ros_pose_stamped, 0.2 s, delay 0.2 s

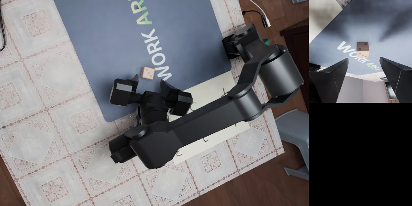R 285 -13 61, -33 -48 -82, 82 -57 0, 62. Camera 427 -85 748, -18 18 -97, -89 38 24
pose: {position: {x: 0.2846, y: -0.0132, z: 0.0611}, orientation: {x: 0.844, y: 0.443, z: -0.269, w: 0.142}}
gripper: {position: 0.0621}

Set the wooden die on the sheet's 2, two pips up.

pose: {position: {x: 0.2823, y: -0.0155, z: 0.0537}, orientation: {x: 0.842, y: 0.441, z: -0.274, w: 0.146}}
gripper: {position: 0.0641}
